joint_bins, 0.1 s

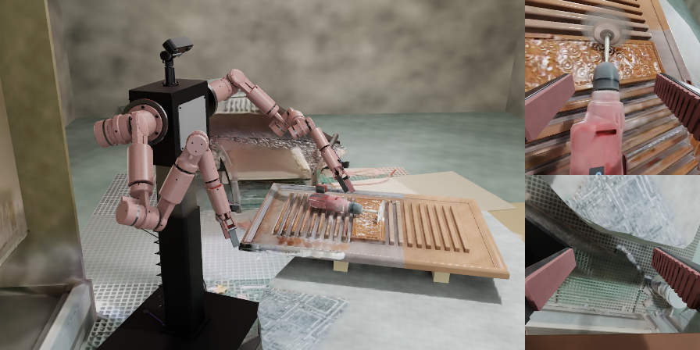R joints -73 54 121 -129 56 135 -15, 387 -441 1043, 30 2 -95, 61 -77 18, 81. L joints -132 -74 147 -85 -16 55 -76, 638 160 1012, 61 -34 -72, -11 -93 35, 81. Camera 924 -1683 1754, -31 88 -34, 94 34 0

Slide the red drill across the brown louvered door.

128 128 128 128 128 128 128 255 129 126 128 132 130 125 128 255
